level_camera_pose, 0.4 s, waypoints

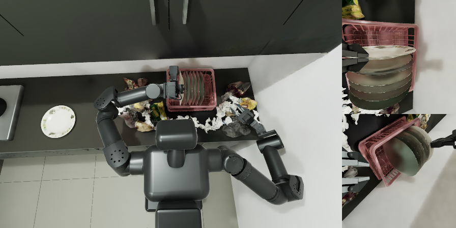R 400 1028 374, -51 34 79, 64 -46 61, 22. L 56 983 479, 27 86 43, 96 -26 -10, 3. Camera 1238, 0 95 30, 100 0 0
R600757344449534579564454561022 L514746370527586543596474490003

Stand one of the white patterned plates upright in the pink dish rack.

L514745370528586544596474490018
